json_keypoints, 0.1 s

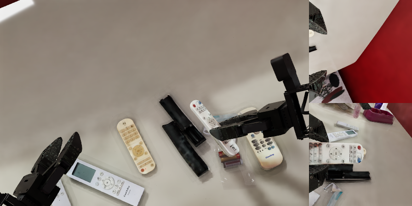R 312 -201 131, 27 75 -60, 23 -65 -72, 44. L 412 102 188, 65 -70 -30, -24 -56 79, 72. Camera 154 16 1181, 25 -10 -96, -38 -92 0
{"right": {"points": [279.8, -291.9, 203.5, 304.3, -180.3, 154.7, 318.9, -222.4, 108.3]}, "left": {"points": [334.5, 185.9, 223.3, 401.4, 76.2, 224.3, 423.4, 127.3, 151.3]}}

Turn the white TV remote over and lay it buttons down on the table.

{"right": {"points": [286.2, -271.6, 204.4, 317.1, -169.1, 149.2, 320.9, -180.8, 133.4]}, "left": {"points": [319.9, 187.2, 218.1, 383.0, 75.3, 224.0, 402.8, 120.4, 145.9]}}
